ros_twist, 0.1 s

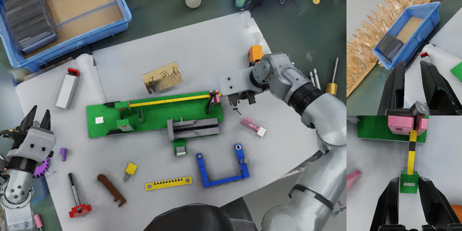R 299 -219 28, 1 24 -97, 99 -12 -2, 22. L 352 229 179, 87 -37 -33, -49 -66 -57, 19. Camera 155 4 824, 17 -5 -98, -30 -95 0

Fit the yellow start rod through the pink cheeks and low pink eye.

right_twist: {linear: {x: 0.005, y: 0.010, z: 0.002}, angular: {x: 0.10, y: -0.01, z: 0.06}}
right_gripper: {position: 0.000}
left_twist: {linear: {x: 0.000, y: 0.000, z: 0.000}, angular: {x: 0.00, y: 0.00, z: 0.00}}
left_gripper: {position: 0.019}
